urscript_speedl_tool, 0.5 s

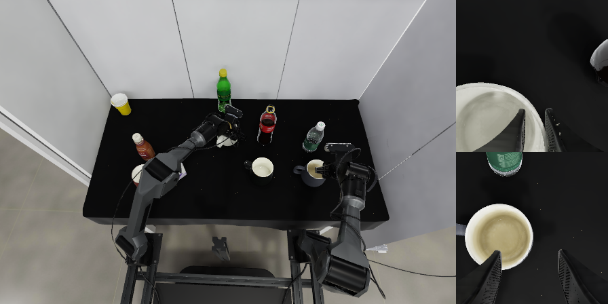R 355 819 362, 13 87 47, 99 -11 -8, 45. L 15 910 575, 34 85 39, 82 -7 -56, 14. Camera 977, -2 88 47, 100 2 0

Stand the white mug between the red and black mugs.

speedl(in_tool([-0.061, -0.051, -0.077, -0.01, 0.36, 0.17]), a=5) # right
rq_move(0) # right
speedl(in_tool([0.060, 0.007, -0.062, -0.01, 0.17, 0.01]), a=5) # left
rq_move(255) # left
